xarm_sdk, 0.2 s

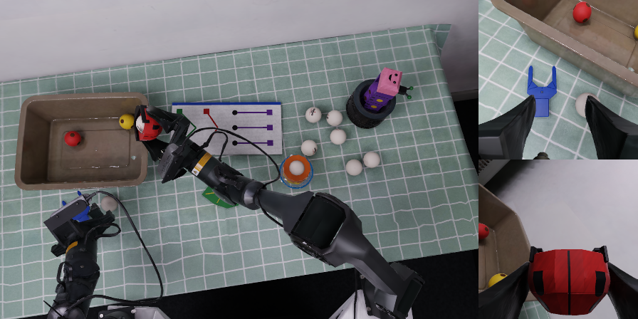R 419 164 176, 71 70 10, 36 -48 80, 70. L 256 346 82, 63 20 -75, 40 -91 9, 56. Camera 123 6 1002, 22 -3 -97, -14 -99 0
right.set_servo_cartesian([419.1, 164.3, 175.9, 82.6, -36.4, 139.0])
right.set_gripper_position(591)
left.set_servo_cartesian([256.1, 345.9, 82.0, 173.2, -41.0, 28.3])
left.set_gripper_position(471)

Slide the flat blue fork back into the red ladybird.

right.set_servo_cartesian([419.1, 164.3, 176.0, 82.7, -36.4, 138.8])
right.set_gripper_position(501)
left.set_servo_cartesian([240.3, 353.1, 63.5, 177.3, -38.5, 27.1])
left.set_gripper_position(478)
